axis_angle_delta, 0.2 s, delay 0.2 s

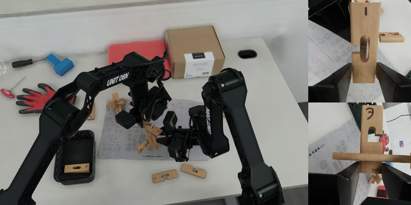R 281 -74 121, 28 88 -38, 40 25 88, 29. L 311 -34 180, -23 -6 -97, -67 73 11, 28. Camera -136 -28 949, 56 -5 -83, -9 -100 0

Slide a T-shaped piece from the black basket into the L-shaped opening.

right position: 0.0 0.0 0.0; rotation: -0.52 -0.73 -0.44 0.1; gripper: 0.0
left position: -0.3 0.1 -1.2; rotation: -0.02 0.30 0.95 1.6; gripper: 0.0
